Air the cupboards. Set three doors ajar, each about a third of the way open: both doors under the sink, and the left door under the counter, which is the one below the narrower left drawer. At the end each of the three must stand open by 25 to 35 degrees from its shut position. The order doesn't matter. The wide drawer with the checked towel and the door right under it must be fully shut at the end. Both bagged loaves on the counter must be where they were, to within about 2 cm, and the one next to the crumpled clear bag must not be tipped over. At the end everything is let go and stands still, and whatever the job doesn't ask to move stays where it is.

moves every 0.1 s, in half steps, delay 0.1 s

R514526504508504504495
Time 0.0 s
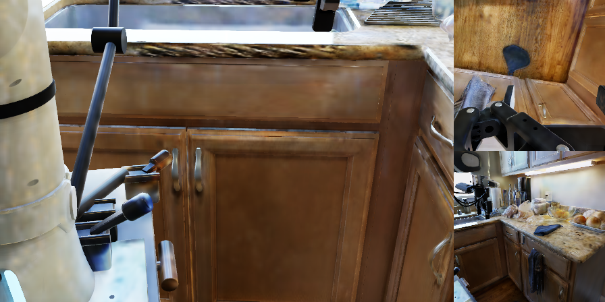C528 R523540406493599513486486598088e422439355

R528552508519506507495
R536572512525508511500
R544586515525510511500
R546592521522510511500
R549592527519510510500
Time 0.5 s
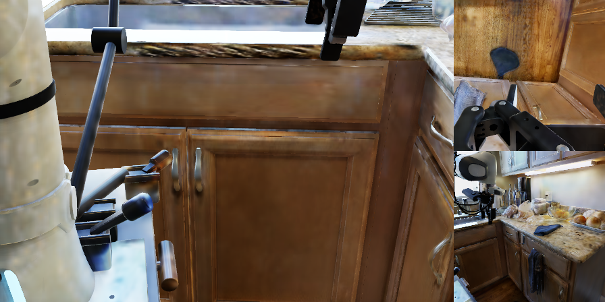C528 R528550408489596525493474596083e432437357

R548592533514512507491
R551588536509512505491
R556586539507512502493
R559582542503512500496
R559584542500512500500
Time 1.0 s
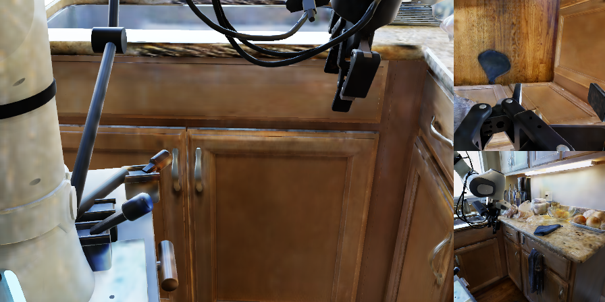C528 R535567413489594531502469595073e451435363

R559584542499512498500
R560584547495514497495
R559586550492514494495
R558584554491516492500
R556584555487516490500
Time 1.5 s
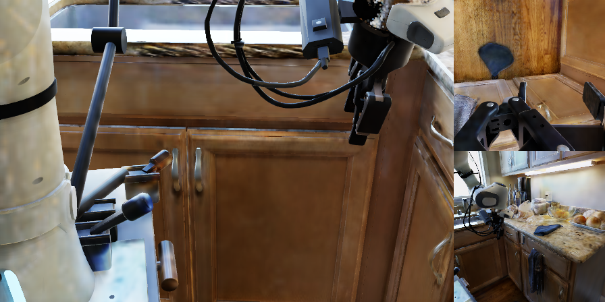C528 R543580418493596529508472596064e467438371

R556584555485518489500
R558584554484518487500
R558584554483518486491
R558584551482518484491
R560584547482516481493
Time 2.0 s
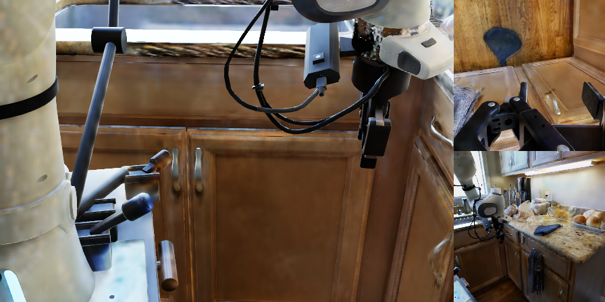C528 R552596428504598518516481597055e482447383

R563584544481516480496
R565584544479516478500
R567584543480516475500
R568584545480514473500
R570584543480514473500
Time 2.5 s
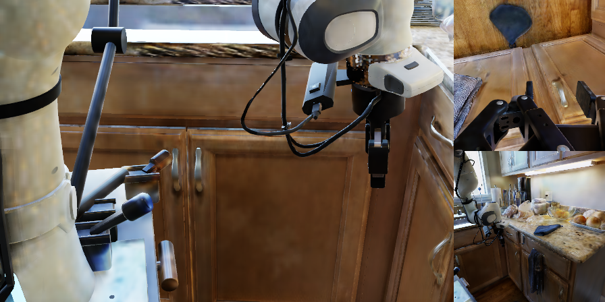C528 R560611435517598505523491597051e487460402

R571586542480514473500
R574584540480512470500
R577586540482510468500
R578586537482508468500
R578586534484508469500
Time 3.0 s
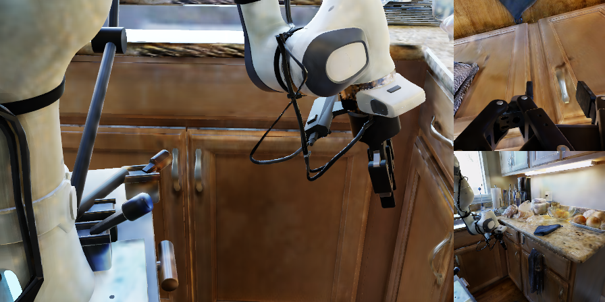C528 R569626442531595492530498595051e483479422

R579586533486508467500
R575582531487506469500
R561562527492504475500
R552556522495502481500
R545546517497502484500
